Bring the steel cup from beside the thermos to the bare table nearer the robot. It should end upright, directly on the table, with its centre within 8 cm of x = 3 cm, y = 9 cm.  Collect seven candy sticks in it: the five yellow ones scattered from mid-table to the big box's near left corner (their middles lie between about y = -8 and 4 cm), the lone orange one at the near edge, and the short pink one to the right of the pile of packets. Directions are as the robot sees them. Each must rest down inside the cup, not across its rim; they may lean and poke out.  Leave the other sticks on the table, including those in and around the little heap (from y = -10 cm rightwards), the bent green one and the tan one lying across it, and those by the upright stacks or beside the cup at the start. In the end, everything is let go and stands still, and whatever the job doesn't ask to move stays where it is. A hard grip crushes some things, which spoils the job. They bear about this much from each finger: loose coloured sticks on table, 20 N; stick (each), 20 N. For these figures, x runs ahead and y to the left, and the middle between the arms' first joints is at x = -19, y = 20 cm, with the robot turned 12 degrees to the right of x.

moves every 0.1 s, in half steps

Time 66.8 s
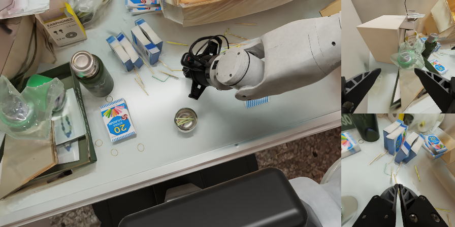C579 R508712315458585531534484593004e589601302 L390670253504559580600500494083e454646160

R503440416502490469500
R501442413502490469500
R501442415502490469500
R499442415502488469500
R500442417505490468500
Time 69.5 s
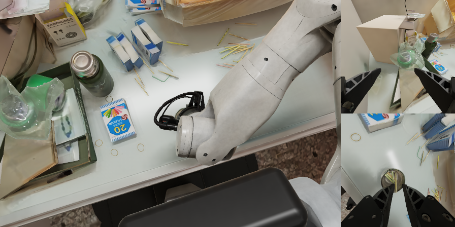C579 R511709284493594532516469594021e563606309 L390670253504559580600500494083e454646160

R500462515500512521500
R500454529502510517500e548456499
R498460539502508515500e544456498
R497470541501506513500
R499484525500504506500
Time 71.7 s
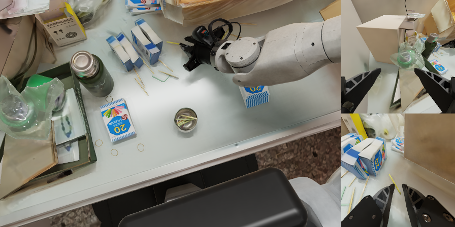C579 R508722340445567549566500575021e587614300 L390670253504559580600500494083e454646160

hold
hold
hold
hold
R500504500
R500506500
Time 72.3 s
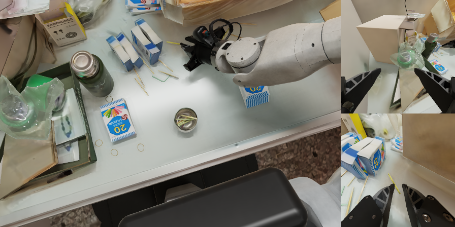C579 R508723340445567549566499575021e587615300 L390670253504559580600500494083e454646160

R498506499
R496504499
R496504499
R496504499
R498504499
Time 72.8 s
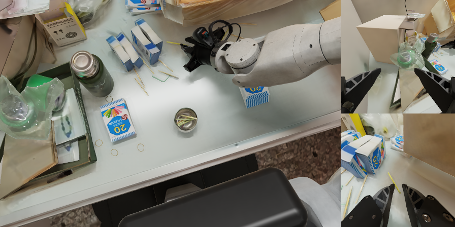C579 R508724340445567549566499575021e586615300 L390670253504559580600500494083e454646160

R498504499
R498504499
R497504497
R496504499
R499504498
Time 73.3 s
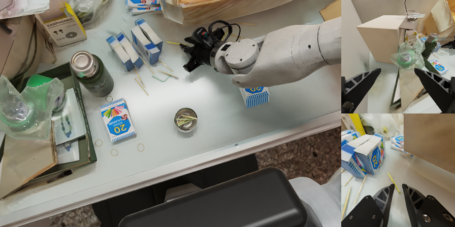C579 R508725341444567550566499575021e586616300 L390670253504559580600500494083e454646160

R499506498
R500500500
hold
hold
hold
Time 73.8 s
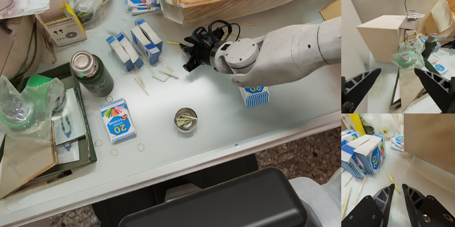C579 R507725341444567550566499575021e586616300 L390670253504559580600500494083e454646160

hold
R500502500500500500484
R500504500500500500484
R500504500502500501494
hold
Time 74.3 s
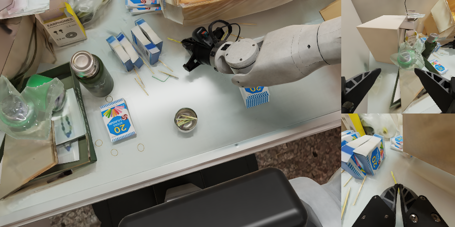C579 R507725341444566550566499575004e586616300 L390670253504559580600500494083e454646160

R501504498
R501504498
R507490491
R515478483
R527460478
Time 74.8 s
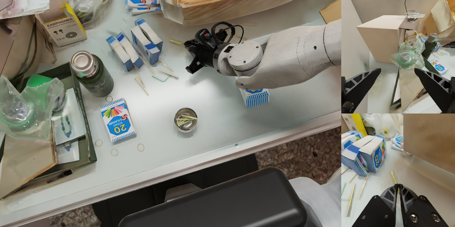C579 R510722338444567550566499575004e589614299 L390670253504559580600500494083e454646160

R533450472
R520450458499494487500
R501454444497486474500
R486446438500480471500
R492448438500482471500
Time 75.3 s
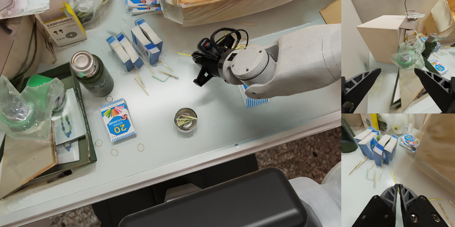C579 R514713327453576544559490580004e596604298 L390670253504559580600500494083e454646160

R490446431500482471500
R492444425500482471500
R489442420498480470500
R489444420498482470500
R486442423500480471500
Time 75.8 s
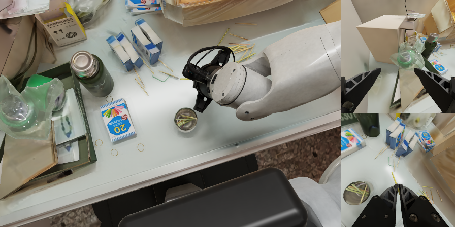C579 R515699305474590536538475589004e591596301 L390670253504559580600500494083e454646160

R486444422499480473500
R488442424499480473500
R488444422500480471500
R486452438501482473500
R487462449500482477500
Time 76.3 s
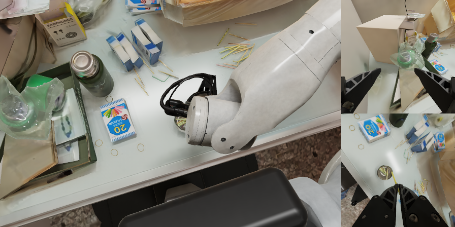C579 R514687286495595531516470594004e573592308 L390670253504559580600500494083e454646160

R490478476501490490500
R491490495e477480502
R497498503e489484501
R499498504
hold
